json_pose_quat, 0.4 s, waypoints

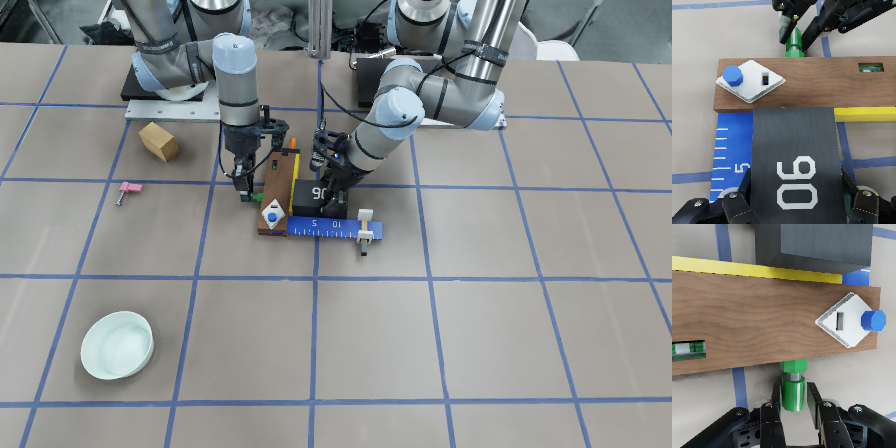R 356 -159 25, 39 -2 -92, 92 -4 39, 28. L 376 8 38, -3 -42 -91, -100 7 0, 71. Camera 891 -2 803, -51 5 -86, 1 100 5
{"right": {"position": [0.356, -0.159, 0.025], "rotation": [0.143, 0.709, 0.677, 0.136], "gripper": 0.028}, "left": {"position": [0.376, 0.008, 0.038], "rotation": [0.159, 0.667, -0.713, 0.148], "gripper": 0.071}}

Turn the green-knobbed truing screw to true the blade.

{"right": {"position": [0.355, -0.161, 0.024], "rotation": [0.141, 0.716, 0.671, 0.131], "gripper": 0.000}, "left": {"gripper": 0.031}}
